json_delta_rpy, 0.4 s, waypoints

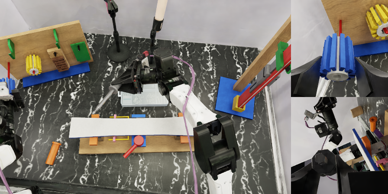R 408 86 203, -6 98 -19, -33 -20 -92, 22. L 360 486 162, 92 38 -5, 35 -90 -26, 54. Camera 57 -41 893, 41 3 -91, 10 -100 1

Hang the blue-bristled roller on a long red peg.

{"right": {"position": {"x": 0.0, "y": 0.0, "z": 0.1}, "grip": 0.00}, "left": {"position": {"x": 10.2, "y": 4.7, "z": -9.4}, "rotation": {"roll": -1.7, "pitch": 2.4, "yaw": 0.9}, "grip": 0.14}}
